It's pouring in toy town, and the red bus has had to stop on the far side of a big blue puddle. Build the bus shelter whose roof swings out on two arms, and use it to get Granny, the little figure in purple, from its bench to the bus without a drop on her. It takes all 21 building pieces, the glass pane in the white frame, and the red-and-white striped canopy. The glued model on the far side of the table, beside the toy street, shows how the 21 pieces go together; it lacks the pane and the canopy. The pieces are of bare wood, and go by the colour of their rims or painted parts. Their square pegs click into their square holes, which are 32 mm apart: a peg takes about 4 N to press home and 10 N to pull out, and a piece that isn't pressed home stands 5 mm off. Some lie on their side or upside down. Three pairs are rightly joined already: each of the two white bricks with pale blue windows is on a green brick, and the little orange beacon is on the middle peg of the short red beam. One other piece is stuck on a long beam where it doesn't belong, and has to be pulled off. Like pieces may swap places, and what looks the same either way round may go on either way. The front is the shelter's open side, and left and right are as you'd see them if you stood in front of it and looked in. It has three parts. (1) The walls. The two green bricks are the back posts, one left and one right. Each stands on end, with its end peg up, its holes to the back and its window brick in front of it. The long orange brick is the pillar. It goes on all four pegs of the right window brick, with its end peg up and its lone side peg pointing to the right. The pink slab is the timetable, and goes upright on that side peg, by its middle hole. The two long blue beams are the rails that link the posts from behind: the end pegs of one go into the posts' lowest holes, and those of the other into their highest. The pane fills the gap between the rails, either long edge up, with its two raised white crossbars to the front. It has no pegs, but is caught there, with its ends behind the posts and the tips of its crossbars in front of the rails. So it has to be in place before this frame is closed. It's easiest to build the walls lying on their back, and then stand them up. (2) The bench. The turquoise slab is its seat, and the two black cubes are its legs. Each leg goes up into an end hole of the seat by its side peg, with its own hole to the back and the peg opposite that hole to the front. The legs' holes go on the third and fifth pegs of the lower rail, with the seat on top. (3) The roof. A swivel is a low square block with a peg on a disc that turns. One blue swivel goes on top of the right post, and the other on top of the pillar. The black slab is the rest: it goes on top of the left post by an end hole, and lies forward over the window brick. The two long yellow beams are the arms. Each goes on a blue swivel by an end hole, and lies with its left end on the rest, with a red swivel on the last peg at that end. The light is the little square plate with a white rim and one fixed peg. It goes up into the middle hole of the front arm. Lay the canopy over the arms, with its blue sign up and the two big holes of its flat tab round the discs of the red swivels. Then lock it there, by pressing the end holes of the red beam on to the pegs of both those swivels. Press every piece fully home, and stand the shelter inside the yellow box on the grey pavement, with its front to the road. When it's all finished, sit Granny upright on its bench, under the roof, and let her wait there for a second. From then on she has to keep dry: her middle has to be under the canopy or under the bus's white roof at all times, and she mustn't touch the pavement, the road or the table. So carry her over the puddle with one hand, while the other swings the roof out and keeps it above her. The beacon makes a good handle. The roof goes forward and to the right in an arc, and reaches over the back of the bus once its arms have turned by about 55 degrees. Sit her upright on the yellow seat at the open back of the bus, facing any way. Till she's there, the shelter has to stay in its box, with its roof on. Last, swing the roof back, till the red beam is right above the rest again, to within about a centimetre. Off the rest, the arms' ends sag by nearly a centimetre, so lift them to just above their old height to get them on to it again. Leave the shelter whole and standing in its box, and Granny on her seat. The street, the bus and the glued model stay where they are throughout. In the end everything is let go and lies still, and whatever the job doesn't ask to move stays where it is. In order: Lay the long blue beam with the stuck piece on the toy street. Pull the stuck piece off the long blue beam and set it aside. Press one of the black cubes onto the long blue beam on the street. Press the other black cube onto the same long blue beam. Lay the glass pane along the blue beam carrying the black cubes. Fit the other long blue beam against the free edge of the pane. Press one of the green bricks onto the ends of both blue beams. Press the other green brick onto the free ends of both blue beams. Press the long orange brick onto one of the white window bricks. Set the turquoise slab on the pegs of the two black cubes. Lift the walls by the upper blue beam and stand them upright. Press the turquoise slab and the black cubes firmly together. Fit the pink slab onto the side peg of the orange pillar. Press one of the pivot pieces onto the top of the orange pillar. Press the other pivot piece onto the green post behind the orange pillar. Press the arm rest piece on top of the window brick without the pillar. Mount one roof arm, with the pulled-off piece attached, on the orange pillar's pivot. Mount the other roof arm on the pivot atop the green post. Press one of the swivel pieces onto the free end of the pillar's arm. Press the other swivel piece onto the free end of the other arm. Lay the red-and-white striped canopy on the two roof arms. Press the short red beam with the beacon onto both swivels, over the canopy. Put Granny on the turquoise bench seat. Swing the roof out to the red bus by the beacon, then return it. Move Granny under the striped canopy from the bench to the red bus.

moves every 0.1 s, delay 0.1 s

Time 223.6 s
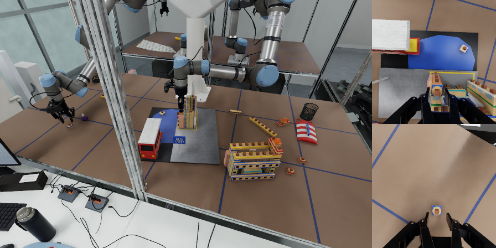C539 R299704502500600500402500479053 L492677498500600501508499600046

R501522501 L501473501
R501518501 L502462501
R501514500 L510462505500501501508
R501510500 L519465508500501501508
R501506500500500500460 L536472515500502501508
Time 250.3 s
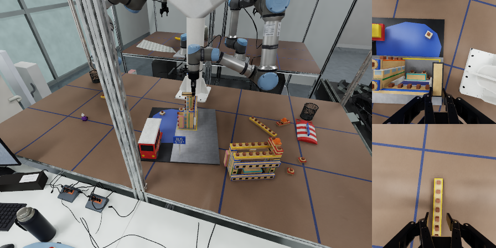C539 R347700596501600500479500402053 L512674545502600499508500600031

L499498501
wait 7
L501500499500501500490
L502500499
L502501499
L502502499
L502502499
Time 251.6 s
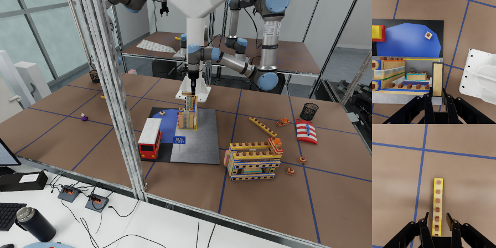C539 R347700596501600500479500402053 L512674545501600499509501600031

L501501499
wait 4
L501501500
hold
L500502500
hold
hold
L500502500
L500502500
L500503500
L500503500
L500500500
L500500500
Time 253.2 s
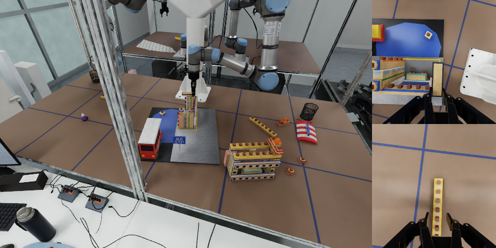C539 R347700596501600500479500402053 L512675545501600499509501600031

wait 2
L500500501
L500501501
L500502501
L500503501
L500504501
L500504501
L500504501
L500504501
L501504501
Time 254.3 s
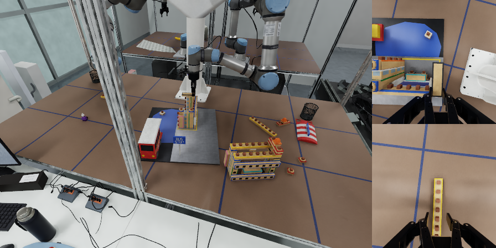C539 R347700596501600500479500402053 L512676545501600499509501600031

L501504501
L501504500
L501504500
L501504500
L501504500
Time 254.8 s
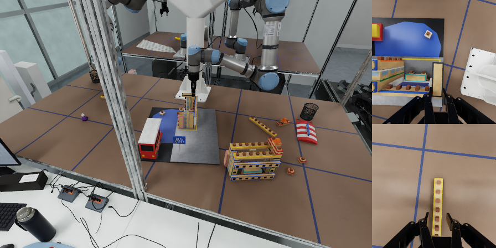C539 R347700596501600500479500402053 L512677545501600499509501600031

L502503501
L502503501
L502503501
L500500500
hold
L500499500
hold
R499506500501501500500 L500499500500500500515
R499513499 L500499500500500500515
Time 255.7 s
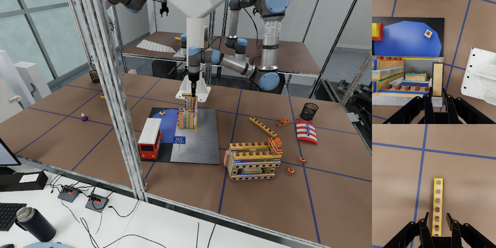C539 R347700596500600500479500402053 L513677545501600499509501600031

R499522499 L500499500500500500515
R499530499 L500499500500500500515
R500530499 L500492500500500500514
R500528499 L499485500
R500523500 L500474500
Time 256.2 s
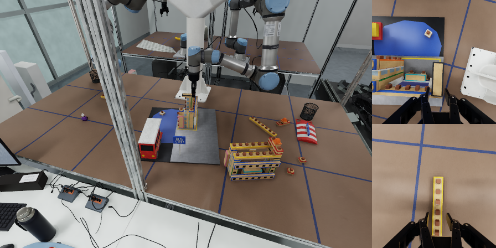C539 R346706596500600500478501403053 L513677545502600499509501600046

R501518500 L502465499500499501500
R501513500 L508468496500496501508
R501509500 L515474493500493501508
R501505500500500501460 L526486487500487500508
R501501500500500501460 L537497482500482500508
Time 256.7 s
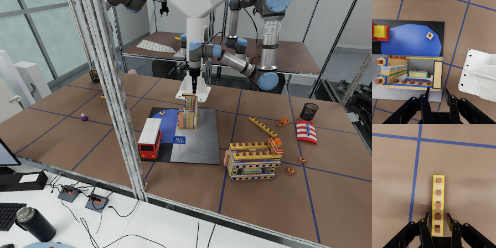C539 R346711595500600500478501403053 L514669544501600499507501600049

R501500500500500501460 L553507474500474500500
L564514469500468500500
R501499500500500500460 L577519462500462501500
R500500500500500500468 L586522458500458501500
R500500500500500500468 L592523455500455501500
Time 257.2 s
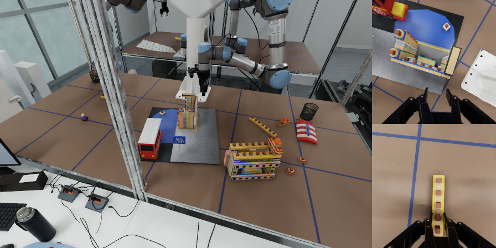C539 R347711595500600500478500403031 L530671536502600500479501598054

R500500501500500500468 L596524454500454501500
L598524453500453500500
L599524453500452500500
L599524452499452500500
L599524452499452500500
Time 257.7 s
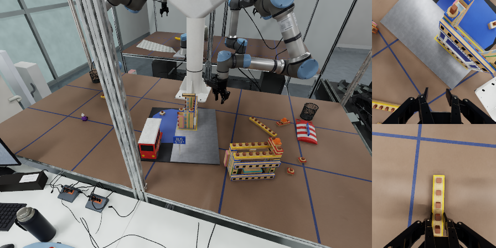C539 R347711595500600500478500403031 L558678522501600500436501577054

L600525452499452500500
L601526452500452500500
L601526452500452501500
L601526452500452501500
L601526453500452501500
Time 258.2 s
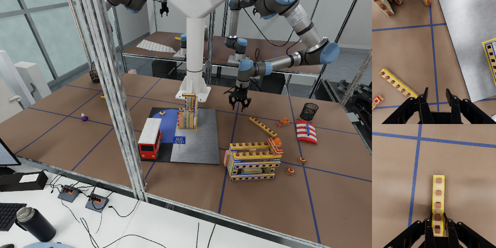C539 R347711596500600500478500403032 L588686507501600500407501537054

L601526453500451500500
L598525455500453500500
L594524456500455500500
L585521461500460500500
L577519465500464500500
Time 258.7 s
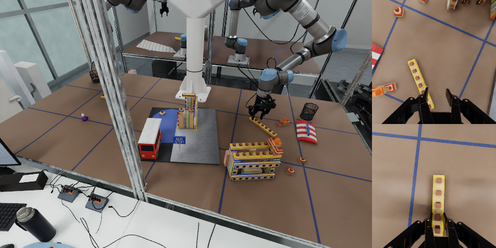C539 R347711596500600500478500403032 L616693493500600500401500489054

L565516471500470500500
L555514475500474500500
L542511481500480500500
L532508486500485500500
L521506491500490500500
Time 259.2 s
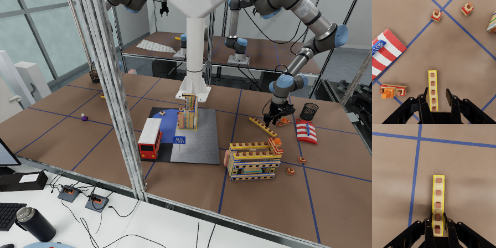C539 R347711596500600500478500403032 L635698484500600500409500459054

L513504495500494500500
L508502498
L505501499
L503501500
L502501500
